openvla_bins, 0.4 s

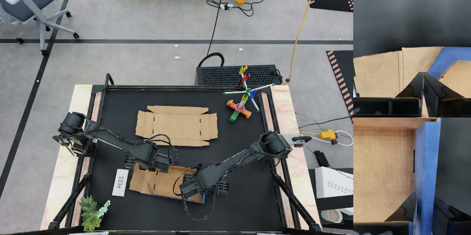R 125 313 948, 8 43 90, 98 11 -14, 9. L -123 226 964, -1 42 91, 99 13 -5, 0. Camera 1025, 0 -42 -91

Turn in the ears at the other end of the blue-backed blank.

128 128 128 128 128 128 0 140 139 123 128 128 128 0
